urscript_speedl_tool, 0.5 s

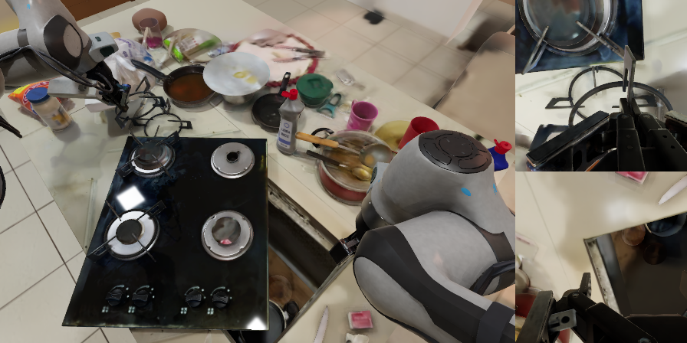R 210 579 181, 0 100 0, -88 0 -47, 88. L -396 595 609, 14 99 9, -98 12 17, 4. Camera 764, 0 84 54, 100 0 0

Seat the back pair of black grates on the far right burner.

speedl(in_tool([0.000, 0.000, 0.000, 0.00, 0.00, 0.00]), a=5) # right
rq_move(0) # right
speedl(in_tool([0.062, -0.352, 0.053, -0.02, -0.01, 0.69]), a=5) # left
rq_move(255) # left
